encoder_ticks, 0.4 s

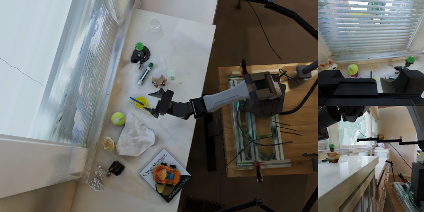R joints 28 120 80 27 35 8, 554 186 132, 97 -14 -19, -14 -99 -1, 60. Camera 449 404 1380, 4 -17 -99, -97 -22 -1
2363,3408,2953,2351,2447,2140,60

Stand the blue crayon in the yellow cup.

2376,3386,2912,2349,2458,2153,60
